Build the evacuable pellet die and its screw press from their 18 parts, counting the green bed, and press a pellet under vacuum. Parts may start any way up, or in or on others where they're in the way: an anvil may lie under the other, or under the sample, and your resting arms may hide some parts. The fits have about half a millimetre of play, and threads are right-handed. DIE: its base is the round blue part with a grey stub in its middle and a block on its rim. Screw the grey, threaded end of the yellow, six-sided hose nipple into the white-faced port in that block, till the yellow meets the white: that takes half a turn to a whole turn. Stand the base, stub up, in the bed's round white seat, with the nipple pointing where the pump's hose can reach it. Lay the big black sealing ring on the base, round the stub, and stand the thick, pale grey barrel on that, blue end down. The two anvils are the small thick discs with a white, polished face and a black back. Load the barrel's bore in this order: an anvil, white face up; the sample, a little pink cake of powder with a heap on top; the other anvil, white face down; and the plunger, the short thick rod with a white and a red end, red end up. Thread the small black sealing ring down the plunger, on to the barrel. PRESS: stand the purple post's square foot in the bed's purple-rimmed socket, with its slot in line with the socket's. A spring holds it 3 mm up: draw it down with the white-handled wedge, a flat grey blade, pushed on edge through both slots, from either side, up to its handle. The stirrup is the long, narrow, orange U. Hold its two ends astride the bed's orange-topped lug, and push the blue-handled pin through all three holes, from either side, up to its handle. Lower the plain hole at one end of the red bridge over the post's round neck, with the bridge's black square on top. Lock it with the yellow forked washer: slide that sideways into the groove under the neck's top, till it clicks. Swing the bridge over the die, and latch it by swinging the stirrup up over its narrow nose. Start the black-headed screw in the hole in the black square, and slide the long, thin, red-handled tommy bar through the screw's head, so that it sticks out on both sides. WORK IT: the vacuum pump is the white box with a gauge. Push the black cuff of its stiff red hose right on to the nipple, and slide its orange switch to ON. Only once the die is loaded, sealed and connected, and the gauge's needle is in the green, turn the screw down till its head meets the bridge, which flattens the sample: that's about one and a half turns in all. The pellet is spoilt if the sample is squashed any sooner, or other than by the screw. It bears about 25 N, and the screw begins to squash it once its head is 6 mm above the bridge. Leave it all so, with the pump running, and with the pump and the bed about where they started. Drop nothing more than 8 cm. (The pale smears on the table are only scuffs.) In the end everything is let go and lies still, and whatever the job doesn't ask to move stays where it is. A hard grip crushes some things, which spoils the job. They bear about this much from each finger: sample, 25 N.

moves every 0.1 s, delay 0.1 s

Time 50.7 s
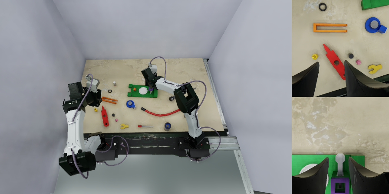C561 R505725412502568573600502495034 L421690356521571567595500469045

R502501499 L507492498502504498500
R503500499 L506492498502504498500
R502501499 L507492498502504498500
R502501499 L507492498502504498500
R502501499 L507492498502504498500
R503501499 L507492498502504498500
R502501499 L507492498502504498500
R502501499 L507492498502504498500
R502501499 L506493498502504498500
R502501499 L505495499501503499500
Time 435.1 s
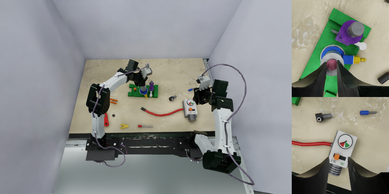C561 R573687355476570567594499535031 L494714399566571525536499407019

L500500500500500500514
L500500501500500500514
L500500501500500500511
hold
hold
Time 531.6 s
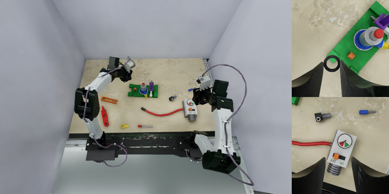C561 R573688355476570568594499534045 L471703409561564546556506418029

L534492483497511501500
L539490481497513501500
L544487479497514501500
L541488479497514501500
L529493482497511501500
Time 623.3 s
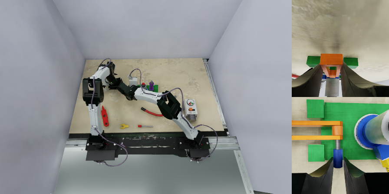C561 R473732388507572569600496494016 L450734401526596496507502600030

R500494511501502504490
R500494511501502504490
R500494511501502504490
R500494511501502504490
R500494511501502504490
R500494511501502504490
R500494510501502504490
R500494510501502505490
R500494510501502505490
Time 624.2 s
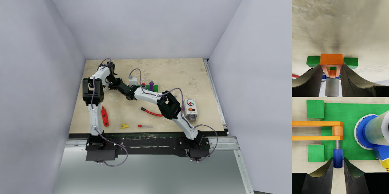C561 R473732389507572569600496494016 L450734401526596496507502600030

R500494510501501505490
R500494510501502504490
R500494510501502504490
R500494510501502505490
R500493511501502504490
R500491511501502504490
R500491512502502504490
R500490512502502505490
R500492512502501504490
R500494511501501504490
R500495512501501504490
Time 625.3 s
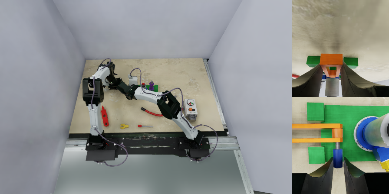C561 R473732389507572569600496494016 L450734401526596496507502600030

R500496513501501504490
R500495513501501504490
R500494514501501504490
R500493515501502505490
R500492515501502505490
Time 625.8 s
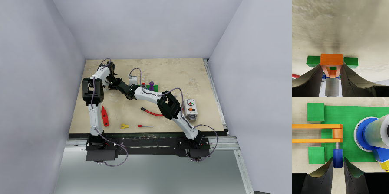C561 R473732390507572569600495494016 L450734401527596496507502600030

R500494516502502505490
R500495516502502505490
R500497516502502505490
R500497516502502506490
R500497516502502505490
R500498516502502505490
R500498516502502506490
R500497516502502506490
R500497516502502506490
R500497516502502506490
R500498516502502506490
R500497516502502506490
R500497516502502505490
R500498516502502505490
R500497516502502506490
R500497516502502506490
R500498516502502506490
R501496515503502503490
R503494514504503501490
R503494514504503501490
R503494514504503502490
R503494514504503502490
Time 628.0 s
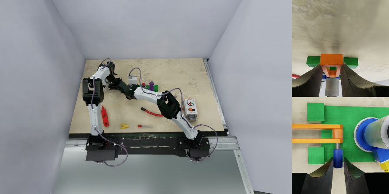C561 R473732390508572569600494495016 L450734401527596496507502600030

R503494514504503502490
R503494514504503502490
R503494514504503502490
R503494514504503502490
R503494514504503502490
R503494513504503502490
R502494513504503502490
R502494513504503502490
R502494513504503502490
R502494513504503502490
R502494513504503502490
R502494513504503502490
R502494513504502502490
R502494513504503502490
R502494513504503502490
R503494514504502501490
R503494514504502501490
R502494514504502501490
R502494514504503501490
R502494514504503502490
R502494514504503502490
R503494513504503502490
R502494513504503502490
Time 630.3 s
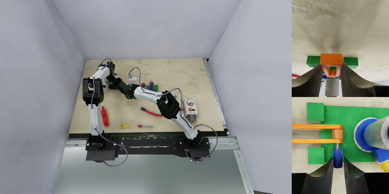C561 R473732390508572569600493495016 L450734401527596496507502600030

R502494513504503502490
R503494514504503502490
R502494513504503502490
R502494513504503502490
R502494513504503502490
R502494513504503502490
R503494513504503502490
R503494513504503502490
R502494513505503502490
R502494513505503502490
R502494513504503502490
R502494514504502501490
R502494514504502501490
R502494513504502501490
R502494514504503502490
R502494514504503502490
R502494514504503502490
R502494513504503502490
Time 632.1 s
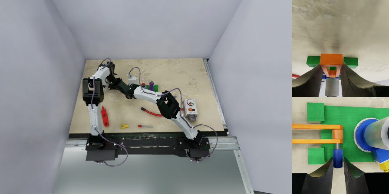C561 R473732390509572569600493495016 L450734401527596496507502600030

R502494513504503502490
R502494513504503502490
R502494513504503502490
R502494513504503502490
R502494513504503502490
R502494513504503502490
R502494513504503502490
R502494513504503502490
R502494513504503502490
R502494513504503502490
R502494513504503502490
R502494513504503502490
R502494513504502501490
R502494513504502501490
R503494513504503501490
R503494513504503502490
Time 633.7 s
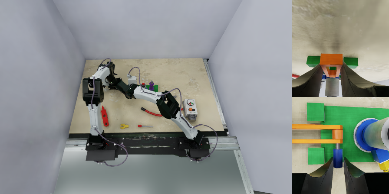C561 R473732390509572568600492495016 L450734401527596496507502600030

R502494513504503502490
R502494513504503502490
R502495505
R502495503
R502495503
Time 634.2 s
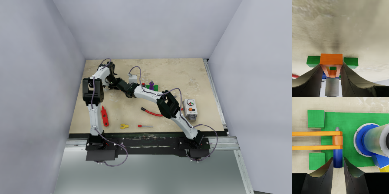C561 R473731393509571570600494494016 L450734401526596496506502600030

R502495503
R503495503
R502495503
R502495503
R502495503
R502495503
R502495503
R502495503
R502495503
R502497501501501500520
R501498498500500500520
R500500496500500500518
R494507484495496500500
R494507484495497501500
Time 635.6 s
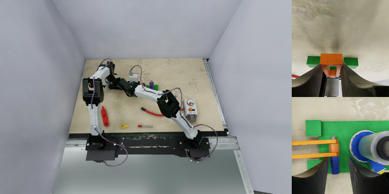C561 R475729396511568573599494490035 L450734401526596497506501600030

R494507484495497501500
R494508484495497501500
R493507484495497501500
R494507484495497501500
R493507484495497501500
R493507484495497501500
R494507484495497501500
R494507484495497501500
R494507484495497501500
R494507484495497501500
R493507484495497501500
R494507485495497501500
R494507485495497500500
R494507485495497500500 L500503499
R494507485495497501500 L500506499498500500490
R494507485495497500500 L500506499
R494507485495497500500 L500508500
R494507485495497500500 L500511500
R494507485495497501500 L500512500
R494507485495497501500 L500513500
R495507485495497500500 L500513500
R495507485495497500500 L500513500
R495507485495497501500 L500513500
R495507486495497501500 L500513500
R495507486495497501500 L500512500
R495507485495497500500 L499509501
R495507485495497500500 L498506501
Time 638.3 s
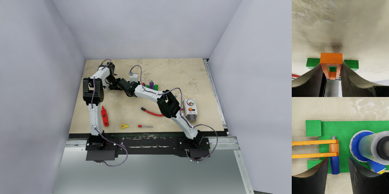C561 R475729396511568573599494490035 L450736401528596495506503600030

R495507485495497500500 L498504501
R495507486495497500500 L498504501
R495507485495497500500 L498504501
R497507487495497500500 L498503501
R497507487495497500500 L497503501
R497507487495497500500 L497503501
R497507487495497500500 L497502501
R497507487495497500500 L497502501
R496507487495497500500 L498502501
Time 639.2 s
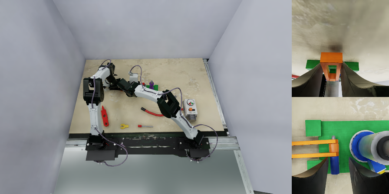C561 R475730396512568572599493490035 L450736401528596495507503600030

R495504489496497501500 L498502501
R494501490496497501500 L497502501
R495502491496498501500 L498502501
R494500492497498502500 L498502501
R495500492497498502500 L497502501
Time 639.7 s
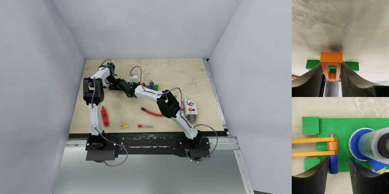C561 R475731395512568572599493490035 L450736401528596495507503600030

R495500492497497501500 L497502501
R495500492497497501500 L498502501
R494500492497497501500 L498502501
R494499492497497501500 L497502501
R494499492497497501500 L497502501
R494499492497497501500 L497502501
R494499492497497501500 L497502501
R494499492497497501500 L498502501
R495499493497498501500 L498502501
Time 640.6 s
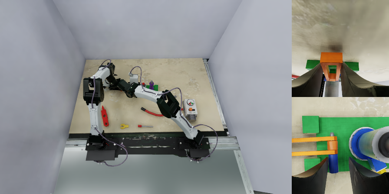C561 R475731394511569571599493491035 L450736401528596495507503600030

R497499495498498501500 L497502501
R500498498 L497502501
R500497500 L497502501
R501497500 L498502501
R501497501 L498502501
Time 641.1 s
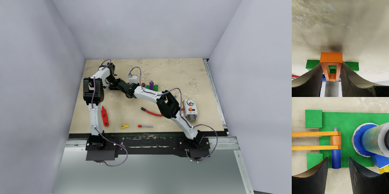C561 R474732393510570570600494493035 L450736401528596495507503600030

R501497501 L498502501
R501497501 L497502501
R501497501 L497502501
R501497501 L497502501
R501497501 L498502500
R501497501 L498501500500499501520
R501498501 L499500500500500501520
L500499500500500500517
R502501500 L505492501501500497500
R502502500 L506490502501500496500
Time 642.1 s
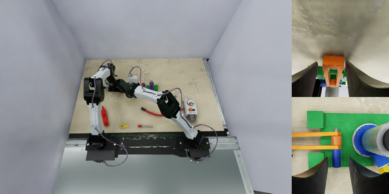C561 R474731393509570571600494493035 L449739401524597494506505600049

R502502500 L506490502501500496500
L506490502501500496500
L506490502501500496500
L506490502501500496500
L506490502501500496500
L505491502502500496500
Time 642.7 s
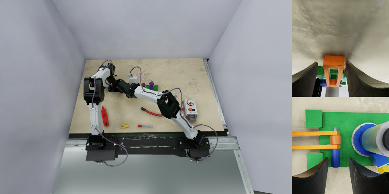C561 R474731393510571570600494493035 L449739400524597493506506600049

L505492503502500497500
L505492504502500497500
L504492503502500497500
L505492504502500497500
L505493503502500497500
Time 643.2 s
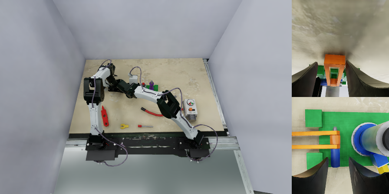C561 R474731392510571570600494493035 L449738400524597493506506600049

L505493504503500497500
L505493503503500497500
L504493504503500497500
L505493503503500497500
L505494503502500497500
L504494503502500497500
R500489494499498499500 L505481506505499497500
R499478487499496498500 L505469509508499496500
R515467479498493497500 L499457502512505497500
R529462472498491497500 L494446495516510499500
R539468471498491497500 L489446487517515500500
R536473479500492500500 L487455481515517501500
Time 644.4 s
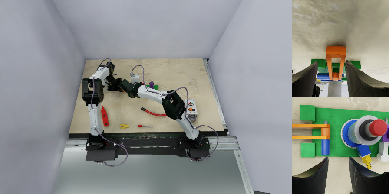C561 R483721385507572569600491499035 L448730399525597498512499599049

R533483488501493501500 L484470479513518503500
R524496493500494500500 L486484482509515503500
R526499495500495499500 L486488482508516503510
R527496495500495500500 L486485483510516503510
R534493490500494500500 L484482480511518504507
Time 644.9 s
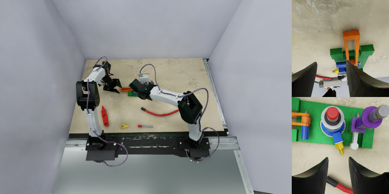C561 R496714380502572570600492505035 L444725391522597499529494596058

R526491494501495501500 L487481485511515503500
R525488495502495502500 L487481487512515504500
R525491494501494501500 L486485484512516504500
R533495490499493499500 L484488478511518505500
R526497493499494499500 L485487485511515504500
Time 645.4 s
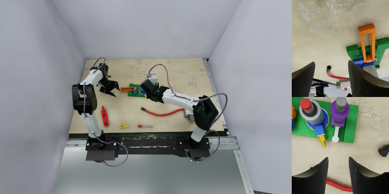C561 R510709375497571571599494510035 L439722382519598500545491589059

R525494494500494500500 L485487487511515504500
R526495493500494500500 L485489485511516504500
R533496489498493499500 L484491479510518505500
R526496493498494499500 L486491484510515504500
R526494493499494499500 L486491485510516505500
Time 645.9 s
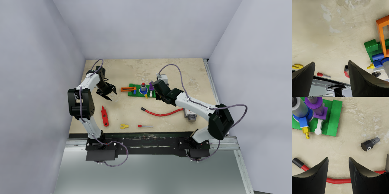C561 R523702372492569572599497513035 L434720373515599502559489580059

R528498489497493498500 L485493483510516505500
R535502485496492496500 L484495478509518506500
R528502489496493497500 L486494484509515505500
R528500489496493497500 L486494486510516505500
R528502487495492497500 L485496485509516505500
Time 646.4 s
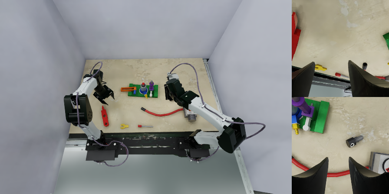C561 R536696369488566574599499517035 L430719365511599504572489569059

R535503484494491496500 L483499479509518506500
R528503486495492497500 L486498485508515505500
R526502486495491497500 L486498485509516505500
R525503486494490497500 L486500485509517506500
R531504484493490497500 L484502478508518506500
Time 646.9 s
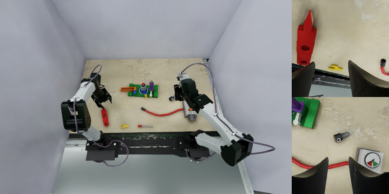C561 R549692364485565574598498521035 L426720356508600505583491556059

R524505487493492497500 L486500485508515505500
R522504486493490498500 L485501486508516506500
R520504487493489499500 L485504485507517506500
R518503489493490499500 L487506485506516506500
R517499491495491500500 L488509488506514505500
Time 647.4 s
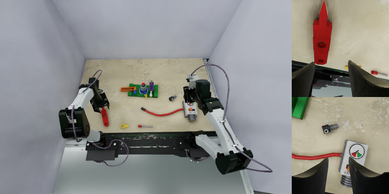C561 R564690359486567573598497522035 L422721347503600505591495541059

R510496493496489501500 L489512494506512504500
R506494496497490501500 L491512497506509504500
R507492499498491501500 L493513502506507503500
R503491500499491501500 L495511506507505502500
R502492501499492502500 L496510508507504502500
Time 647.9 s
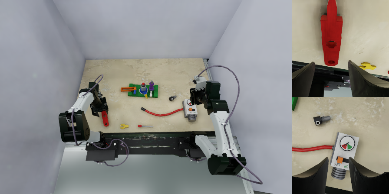C561 R570690356482569570596497528035 L420725343501600505595497532059

R503492501499494502500 L497510508506503501500
R501493501499494502500 L497510507505502501500
R500493502499494502500 L498510507505502501500
R500493503499494502500 L498511505504501501500
R500493504499495502500 L498511505503501501500
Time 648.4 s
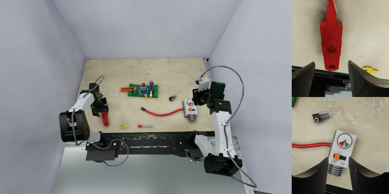C561 R573689355481569569595497530035 L419728344501600506595497531059

R500493504499495502500 L498510505503501501500
R499494504499495503500 L498509505503501501500
R498495505499496503500 L498508504504501500500
R497496505498496503500 L498506504504501500500
R495496506498496502500 L498505504504501500500
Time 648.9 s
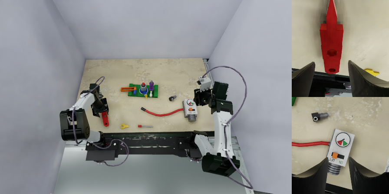C561 R574688354480569570595497531035 L419730344501600506595498531059

R495496506498496502500 L499504504504502500500
R496496507499497502500 L499504504504502500500
R497496507499497502500 L499504504504502500500
R497497507498497503500 L499504504503501500500
R496497507498497503500 L499504504503501500500
R496497507498497503500 L499503503503501500500
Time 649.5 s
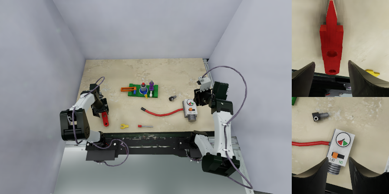C561 R574688354479569569595497532035 L419730344501600506595498531059

R496496507499497502500 L499503503503501500500
R496497507499497502500 L499503502
R496497507498497502500 L499502503
R497497507498497502500 L499502503
R497496507499498502500 L499502503
R497496507499498502500 L499502503
R497497507498498503500 L499502503
R497496507498498503500 L499502503
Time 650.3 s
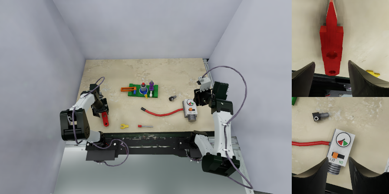C561 R574688354479569569595496532035 L419730345500600507595497531059

R497497507498498502500 L500501502
R496497507498497502500
R497497507498497503500
R497497507498498503500
R497497507498498503500
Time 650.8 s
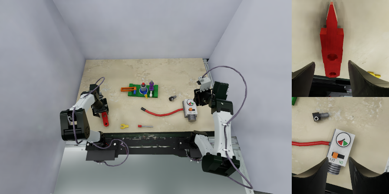C561 R574688354479569569595497532035 L419731345500600508595497530059

R496497507499498502500
R497497507499498502500 L500505501498500500500
R497497507498498502500 L500510501496500500500
R497497507498498502500 L500511501496500500500
R497497507499498502500 L500513501495499500500
R498497507499498502500 L500511501496499500500
R498497507498498502500 L500510501496499500500
R497497507498498502500 L500509500496499500500
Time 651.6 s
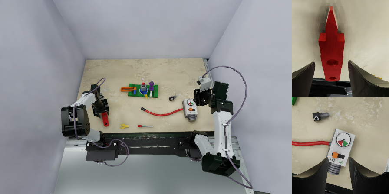C561 R574688354479569569595497532035 L419735345501600504595498530059

R497497507499498502500 L500509500496499500500
R497497507499498502500 L499509500496499500500
R497497507498498502500 L499509501496499500500
R497497507498498502500 L499507501497499500500
R497497507498498502500 L500506501497499500500
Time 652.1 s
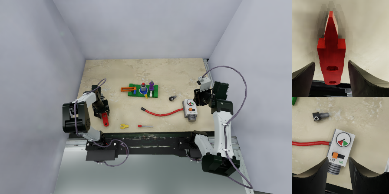C561 R574688354479569569595496532035 L419738345501600500595499530059

R498497507498498502500 L500504501
R497497507499498502500 L500503501
R497497506499498502500 L500502501
R497499504499498502500
R497498504499498502500
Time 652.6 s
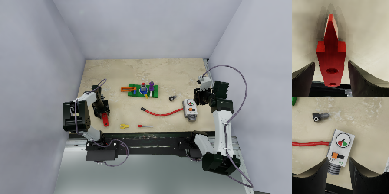C561 R574687354479569569595497532035 L419738345501600499595499530059

R497498504499498502500
R497498504499498502500
R497498504499498502500 L500499502
R497499504499498502500 L499498503
R497499504 L499498504
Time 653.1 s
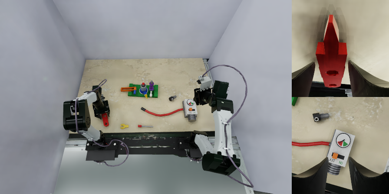C561 R574687355478569569594498533035 L419739344501600497595499530059

R498499502 L499498504
R498499501 L500498505
R499499501 L500498504
R499499501 L499498504
L499498504
R499499501 L499498504
R499499501 L500498504
R499499501 L500498504
R498500501 L499498504
R499499501 L499498504
R499500501 L499498504
L500498504
L500498504
L499498504
L499498504
L499498504
L500498504
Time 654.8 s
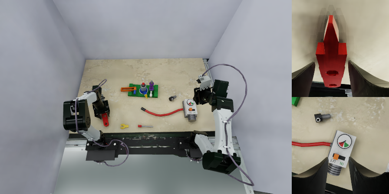C561 R573687355477569568594499534035 L419739344501600498595499530059

L500498504
L500498504
L499498503
L499499503
L499499502
L500499502
L500499502501499500464
L500499502501499500464
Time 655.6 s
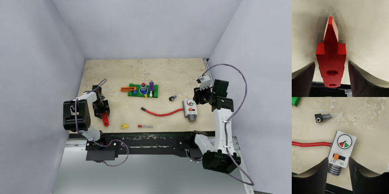C561 R573687355476569568594499534035 L419739345501600498595499530049

L500499502500499500475
L500499501500499500488
L500499501500499500488
L500499502501499500488
L500499502
L500499502
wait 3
R492498511502501505500 L500486502504500500490
R485497522505501509500 L500474502508500501490
R475495533507501515500 L504468509514499499490
R468493539509501518500 L509465514517498497490
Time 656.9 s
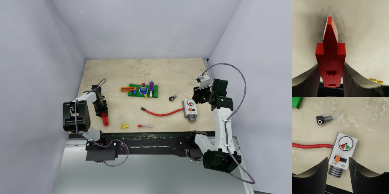C561 R570686359473567569594503534035 L419735346501600504595498531036

R469494536508502519500 L511472514515497496490
R466496533507502520500 L517480519514496492490
R464496532506502522500 L523484525515496489490
R466497527506501520500 L524486527515497489490
R463495526505500521509 L528483534519498487490
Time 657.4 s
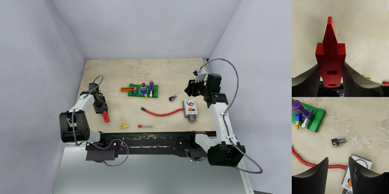C561 R558684371460554574591519536035 L422729351505598520593489536036

R461494524505499523509 L530480537521498486490
R464494520504499520507 L528480534519498487490
R461494517503498522500 L531477534520499485490
R458491515502497523500 L534474534521499483490
R464492512502497520500 L530476530519500485490
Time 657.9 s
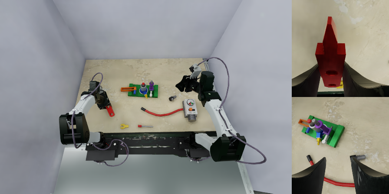C561 R545681378447540574584538539044 L429724361515592536588471537036

R462493508501496521500 L533471530521501483490
R460491505501495522500 L536469529521502482490
R465493503501495519500 L532472524518502484490
R462492500499494520500 L535466524519504482490
R462491498499493521500 L537461525520504481490
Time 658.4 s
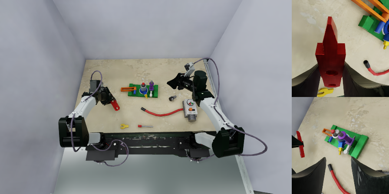C561 R532678380434527570571555545044 L437717369526582551582453533036

R467492497499494518500 L533464521519504482490
R465492493498493518500 L536459519520506481490
R464490490497492519500 L537454517521507480490
R469492490498493517500 L534457515519507482490
R468493486496491518500 L537452512520509481490
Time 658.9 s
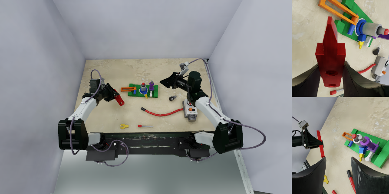C561 R518674378423514562553569550044 L446708375539568562573436524036

R469493484495491518500 L538448510521510480490
R472493484496491516500 L534452507519510482490
R471492480495490517500 L535447503520511481490
R472492478495489517500 L536443500521512480490
R476493479495490516500 L533447498520512482490
